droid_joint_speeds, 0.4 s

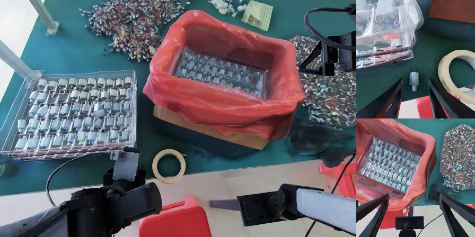R joints -13 77 98 -83 -5 -11, 276 -354 302, 47 -1 -88, -1 -100 0, 98. L joints -77 76 28 -25 -38 -61, 150 109 33, 65 -11 -76, -18 -98 -2, 51. Camera 50 16 550, 44 -11 -89, -11 -99 6

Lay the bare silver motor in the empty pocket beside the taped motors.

[0.00, 0.00, 0.00, 0.00, 0.00, 0.00, 0.00, 0.06, -0.06, -0.13, 0.16, 0.04, 0.13, 0.47]
